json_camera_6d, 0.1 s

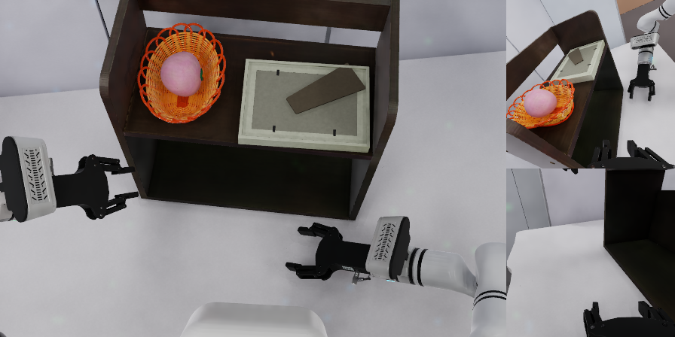R 81 140 1093, -84 -6 55, 34 -84 43, 62. L -185 21 919, 70 -9 71, 15 99 -2, 30. Camera 1094, 0 -43 -90
{"right": {"position": [0.081, 0.140, 1.093], "rotation": [-0.433, -0.541, -0.721, 0.339, -0.839, 0.426], "gripper": 0.062}, "left": {"position": [-0.185, 0.021, 0.919], "rotation": [0.697, -0.122, -0.707, 0.151, 0.988, -0.022], "gripper": 0.030}}

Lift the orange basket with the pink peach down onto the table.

{"right": {"position": [0.081, 0.140, 1.093], "rotation": [-0.433, -0.541, -0.721, 0.339, -0.839, 0.426], "gripper": 0.062}, "left": {"position": [-0.161, -0.017, 0.902], "rotation": [0.785, -0.032, -0.619, 0.096, 0.993, 0.070], "gripper": 0.030}}
